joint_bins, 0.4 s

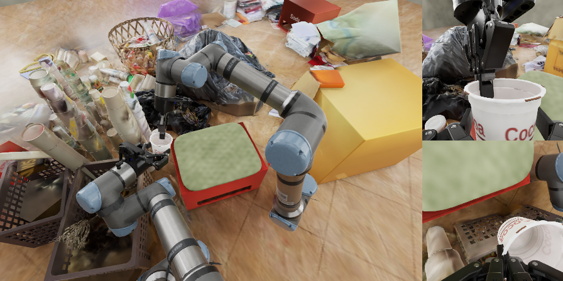R joints 112 -74 65 -71 -61 138, 422 181 387, -31 40 -86, -80 38 47, 3. L joints 93 -112 136 -166 -146 33, 381 204 380, 47 -81 -34, -86 -50 0, 79. Camera -97 249 1016, 51 -29 -81, -51 -86 -1

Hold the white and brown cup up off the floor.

128 128 128 128 128 128 125 128 128 128 126 128 127 113
